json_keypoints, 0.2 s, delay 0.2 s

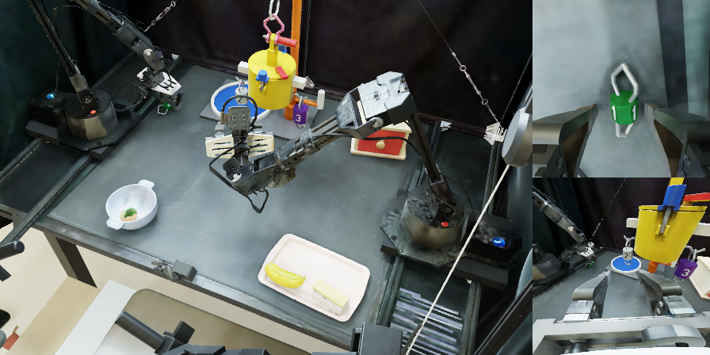R 10 18 192, 87 48 -8, 48 -88 -1, 50. L 188 334 13, 14 -6 -99, 28 96 -1, 49. Camera -772 -386 948, 62 26 -74, 39 -92 0
{"right": {"points": [-94.7, -39.5, 201.4, -6.8, 48.7, 191.9, 26.8, -12.2, 191.4]}, "left": {"points": [171.2, 340.6, 132.1, 197.7, 367.0, 12.9, 178.1, 300.6, 13.9]}}

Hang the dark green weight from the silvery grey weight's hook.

{"right": {"points": [-94.7, -39.6, 201.4, -6.9, 49.0, 191.9, 27.0, -12.7, 191.4]}, "left": {"points": [171.2, 341.0, 132.1, 191.4, 343.3, 13.4, 185.8, 324.1, 13.8]}}
